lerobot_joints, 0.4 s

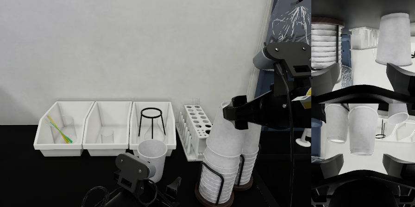R joints 10 85 -75 1 26 0, 444 -213 300, 85 16 -50, -18 98 0, 85. L joints -37 126 -69 0 -41 0, 473 -47 107, 80 -58 -17, 59 81 1, 85. Camera 96 -13 488, 90 -4 -44, -4 -100 2
{"right_j1.pos": 10.4, "right_j2.pos": 85.3, "right_j3.pos": -75.2, "right_j4.pos": 1.0, "right_j5.pos": 26.0, "right_j6.pos": -0.3, "right_grip.pos": 99, "left_j1.pos": -36.6, "left_j2.pos": 126.2, "left_j3.pos": -69.1, "left_j4.pos": -0.5, "left_j5.pos": -41.3, "left_j6.pos": 0.5, "left_grip.pos": 99}

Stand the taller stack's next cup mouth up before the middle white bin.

{"right_j1.pos": 10.4, "right_j2.pos": 85.3, "right_j3.pos": -75.2, "right_j4.pos": 1.0, "right_j5.pos": 26.0, "right_j6.pos": -0.3, "right_grip.pos": 100, "left_j1.pos": -42.0, "left_j2.pos": 128.2, "left_j3.pos": -75.7, "left_j4.pos": -0.2, "left_j5.pos": -43.1, "left_j6.pos": 0.1, "left_grip.pos": 100}
